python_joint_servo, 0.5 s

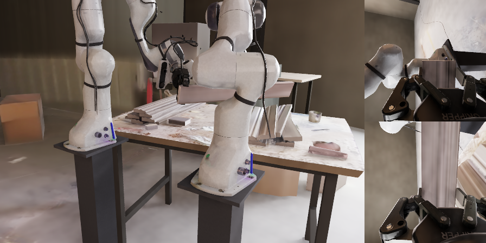R joints 25 42 -4 -82 -27 57 59, 455 -259 215, -66 -69 -28, 14 26 -96, 74. L joints -23 -4 -9 -152 -65 95 53, 127 -50 224, -75 -60 -29, 15 27 -95, 74. Camera -807 -624 425, 82 51 -27, 53 -85 1
right.servo_j([0.441, 0.740, -0.078, -1.440, -0.468, 0.999, 1.031])
right.gripper.move(0.074)
left.servo_j([-0.409, -0.062, -0.152, -2.657, -1.140, 1.654, 0.930])
left.gripper.move(0.074)

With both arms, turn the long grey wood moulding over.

right.servo_j([0.425, 0.640, -0.127, -1.679, -0.564, 1.003, 1.054])
right.gripper.move(0.034)
left.servo_j([-0.482, 0.066, -0.227, -2.596, -1.323, 1.598, 1.039])
left.gripper.move(0.033)
